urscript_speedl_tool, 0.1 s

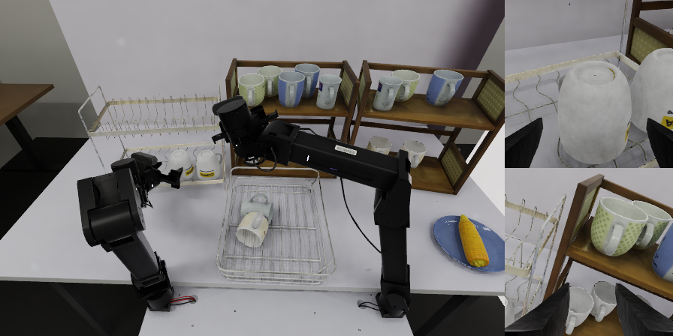R -25 367 646, -8 18 98, 93 -33 13, 38. L -280 587 698, 35 26 90, 93 0 -36, 87. Camera 704, 0 65 76, 100 0 0

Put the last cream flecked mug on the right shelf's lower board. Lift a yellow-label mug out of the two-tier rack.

speedl(in_tool([-0.078, -0.109, -0.127, 0.52, -0.14, -1.46]), a=5) # right
rq_move(144) # right
speedl(in_tool([0.000, 0.000, 0.000, 0.00, 0.00, 0.00]), a=5) # left
rq_move(0) # left
